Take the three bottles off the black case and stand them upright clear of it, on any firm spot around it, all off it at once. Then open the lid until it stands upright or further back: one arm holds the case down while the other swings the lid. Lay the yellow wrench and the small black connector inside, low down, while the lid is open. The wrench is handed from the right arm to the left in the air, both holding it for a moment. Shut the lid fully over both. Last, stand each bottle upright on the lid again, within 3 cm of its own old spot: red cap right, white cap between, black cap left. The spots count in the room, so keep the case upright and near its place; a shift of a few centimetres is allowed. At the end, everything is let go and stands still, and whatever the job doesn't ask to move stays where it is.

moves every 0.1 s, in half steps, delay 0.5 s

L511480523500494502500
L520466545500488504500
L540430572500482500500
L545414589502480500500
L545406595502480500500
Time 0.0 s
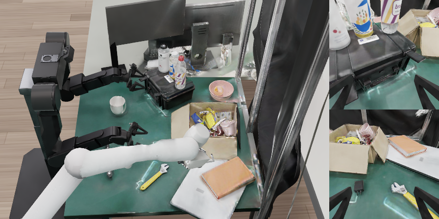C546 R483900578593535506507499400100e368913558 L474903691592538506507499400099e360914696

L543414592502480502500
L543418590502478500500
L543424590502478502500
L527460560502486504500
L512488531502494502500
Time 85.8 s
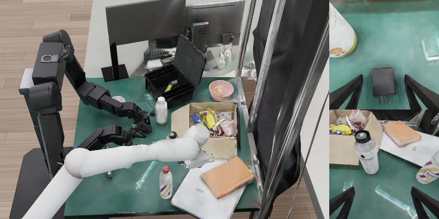C546 R481896568585553504505499400090e390885514 L482939631553585496493500400066e399908682

L496502500500500502487
L496502498500500500488e509496511
L498500498500500500488e511494511
L498470502
L498440504
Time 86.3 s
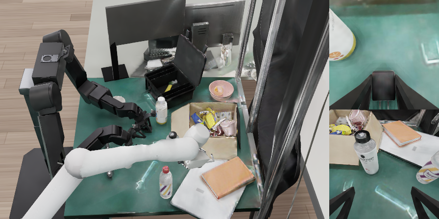C546 R481896568585553504505499400090e390885514 L483939630554584495493499400034e401907683

L501416528498494492490
L506396546499490484490
L501414560499488484490
L499438562497486484490
L493454564497486486490
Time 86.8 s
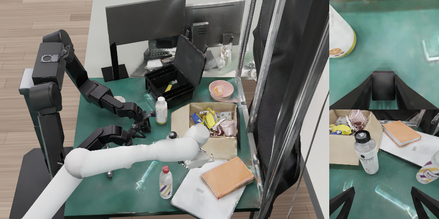C546 R481896568585553504505499400090e390885514 L481937631549587497493501400034e403906685

L492470542496490492490
L490480544498490494490
L495478554498488494490
L498472574499484490490
L497480554498488492490
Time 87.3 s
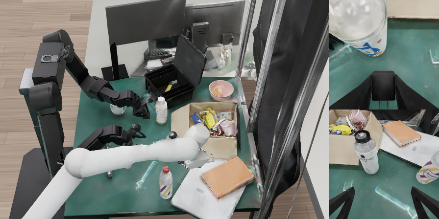C546 R481896568585553504505499400090e390885514 L481920646559581504504502400034e402905694

L506486540496492496490
L518486547496490494490
L528480570498486492490
L519486549498490496490
L534482542498492494490
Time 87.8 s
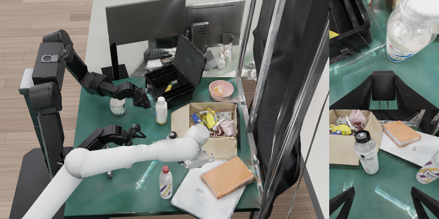C546 R481896568585553504505499400090e390885514 L481915660562577511513503401034e400904702

L550480541498492492490
L561478561500488492490
L542490548500492496490
L540492546500492498490
L548492547498492496490
